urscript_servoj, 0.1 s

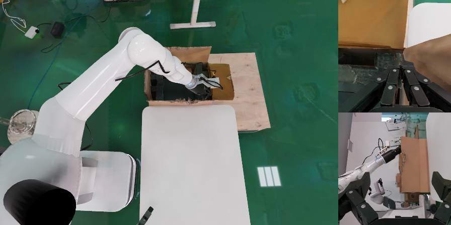R joints 4 -42 -32 59 -4 -79 22, 249 -91 225, 57 82 0, 0 0 -100, 94. L joints 50 -44 -7 -71 -61 4 14, 534 506 128, 54 10 -83, 12 -99 -5, 0. Camera 320 61 1122, -1 31 -95, 100 4 0
servoj([0.0771, -0.7379, -0.5655, 1.0342, -0.0622, -1.3750, 0.3790]) # right
rq_move(1) # right
servoj([0.8782, -0.7637, -0.1171, -1.2309, -1.0715, 0.0612, 0.2511]) # left
rq_move(255) # left

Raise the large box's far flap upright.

servoj([1.0453, -0.8694, -0.3382, -1.1321, -1.1077, -0.1190, 0.1758]) # left
